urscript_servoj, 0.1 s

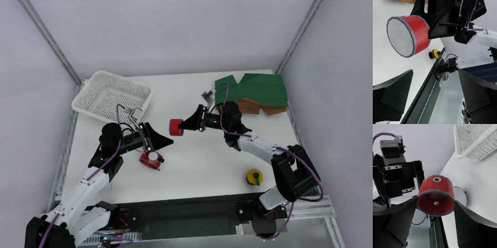R joints 26 91 49 36 -47 55, 315 1 219, 30 95 -7, 46 -21 -86, 68. L joints -22 61 38 13 44 -49, 243 66 247, 40 -91 -14, -44 -32 84, 87. Camera -85 13 959, 48 -3 -88, -6 -100 0
servoj([0.4496, 1.5924, 0.8607, 0.6323, -0.8122, 0.9564]) # right
rq_move(66) # right
servoj([-0.3757, 1.0637, 0.6545, 0.2301, 0.7715, -0.8609]) # left
rq_move(14) # left

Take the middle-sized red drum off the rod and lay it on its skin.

servoj([0.5170, 1.6654, 0.9815, 0.2961, -0.6213, 0.8999]) # right
rq_move(180) # right
servoj([-0.4148, 1.0118, 0.7336, -0.1348, 0.5579, -0.8728]) # left
rq_move(13) # left
